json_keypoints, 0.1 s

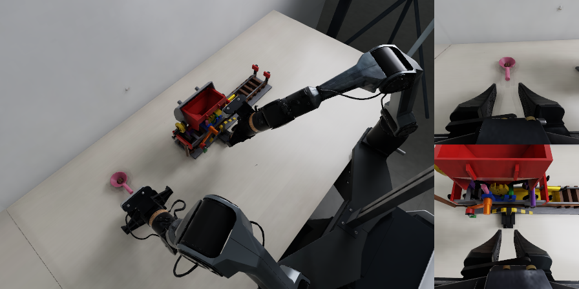R 368 5 86, 51 -2 -86, -4 -100 -1, 25. L 458 360 42, 87 -4 -49, -5 -100 -1, 45. Camera 103 413 797, 34 -40 -85, -76 -65 0
{"right": {"points": [307.1, 7.3, 189.6, 369.2, 27.9, 86.5, 367.3, -17.4, 86.2]}, "left": {"points": [353.9, 364.1, 101.3, 456.7, 327.4, 41.8, 459.8, 391.9, 42.4]}}

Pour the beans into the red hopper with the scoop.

{"right": {"points": [307.2, 7.3, 189.6, 369.3, 28.2, 86.5, 367.4, -17.6, 86.2]}, "left": {"points": [376.5, 362.7, 99.9, 477.7, 331.7, 38.1, 480.4, 381.9, 37.8]}}
